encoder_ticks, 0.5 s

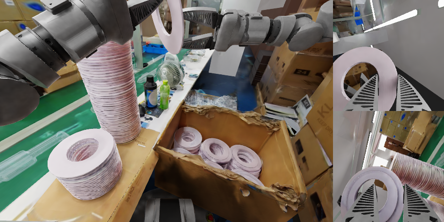R joints 42 -70 -106 -95 154 -57 26, 353 -7 501, 10 99 -1, 35 -5 -93, 75. L joints 126 78 -63 -164 -160 -25 -7, 266 43 600, 67 -62 41, -51 1 86, 50. Base. Camera -113 25 543, 81 -1 -59, 0 -100 2
2525,1253,840,970,3805,1405,2342,75,3481,2937,1329,186,227,1768,1970,50,0,0,2048

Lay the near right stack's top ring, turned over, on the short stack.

2507,1270,774,995,3662,1442,2349,76,3481,2937,1329,186,227,1768,1970,40,0,0,2048
